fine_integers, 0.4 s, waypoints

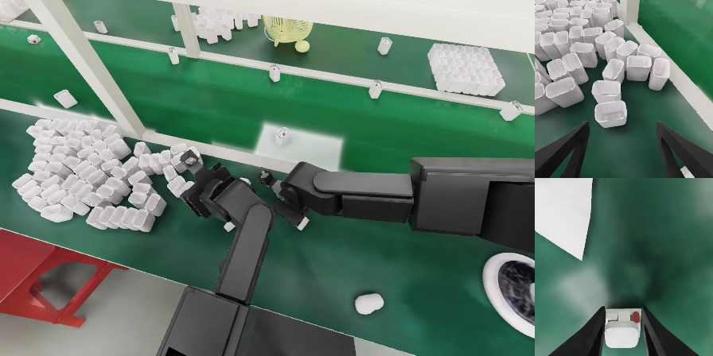R 441 -40 19, 0 -1 -100, 79 -62 1, 34. L 487 194 89, 52 63 -58, 77 -64 -1, 66. Base. Camera 218 24 593, 50 1 -87, 1 -100 0
44071,-3965,1926,28163,13656,-27,3385,48686,19424,8937,-22567,-10488,-11525,6591,0,0,0

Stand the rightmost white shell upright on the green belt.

43895,-3412,5307,28092,13898,109,2394,48149,19373,8752,-22531,-10781,-11350,6732,-25,6,-5
